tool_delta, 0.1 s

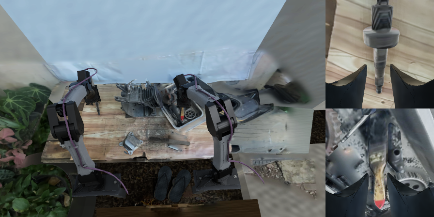R 121 899 535, 4 94 33, 100 -1 -9, 28. L -412 884 561, -16 90 40, 94 2 35, 36. Camera 925, 0 86 51, 100 0 0

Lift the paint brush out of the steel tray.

R497501506500499500501 L503502454490505496528
